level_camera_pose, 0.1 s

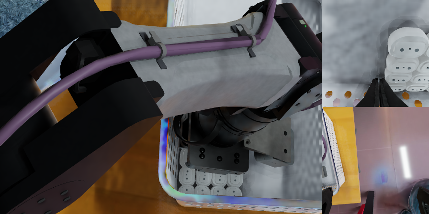R 324 470 162, 12 89 43, 96 0 -26, 90. L 33 751 229, -32 95 3, -5 1 -100, 1. Camera 770, 0 94 34, 100 0 0
R581617290512589543596500474090 L508688307468595503495501400001

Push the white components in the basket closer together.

L514681311480598501493499400000
